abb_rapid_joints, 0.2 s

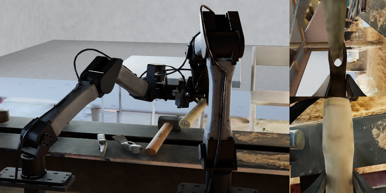R joints 15 91 66 -30 12 18, 406 -181 138, 60 -6 -80, -13 -99 -2, 28. L joints -26 155 122 26 57 95, 534 -165 132, 11 -99 -6, -2 6 -100, 16. Camera -1057 -278 532, 95 19 -25, 20 -98 0
T_ROB_R: MoveAbsJ [14.5,91.1,65.9,-29.5,12.4,18.4], vmax, fine, tool0;
T_ROB_R: g_MoveTo 28.1;
T_ROB_L: MoveAbsJ [-25.6,155.0,122.4,26.1,57.5,94.6], vmax, fine, tool0;
T_ROB_L: g_MoveTo 16.3;

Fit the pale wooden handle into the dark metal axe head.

T_ROB_R: MoveAbsJ [14.0,91.4,66.0,-29.4,11.3,20.0], vmax, fine, tool0;
T_ROB_R: g_MoveTo 0.0;
T_ROB_L: g_MoveTo 0.0;
